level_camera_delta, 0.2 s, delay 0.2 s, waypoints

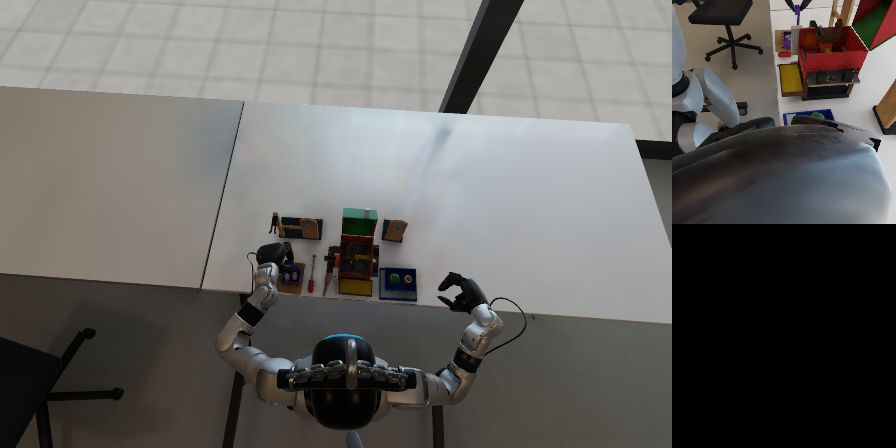R 297 956 203, -86 49 13, 16 2 99, 14, tips -29 72 132, -27 89 124, -56 38 53. L -143 1026 314, 51 86 -3, 9 -2 100, 13, tips 28 73 126, 28 93 123, 58 42 50. Camera 1137, 0 92 40, 100 0 0

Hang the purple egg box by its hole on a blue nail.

R500500500500500500506t500501500i500499500 L510450490500499500487
